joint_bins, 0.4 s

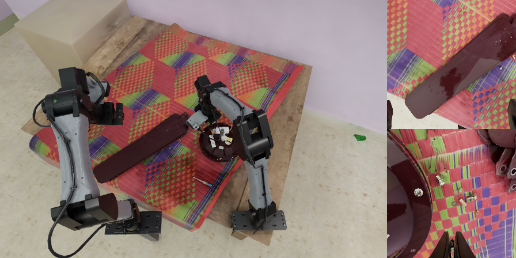R joints 23 123 103 -59 -1 -110, 421 -52 86, 17 10 -98, 71 68 19, 7. L joints 13 78 99 -83 6 12, 281 286 325, 48 1 -88, -1 -100 -1, 98. Camera -149 -10 923, 53 1 -85, -1 -100 -2

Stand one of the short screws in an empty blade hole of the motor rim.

90 99 100 126 78 133 3 128 128 128 128 128 128 255
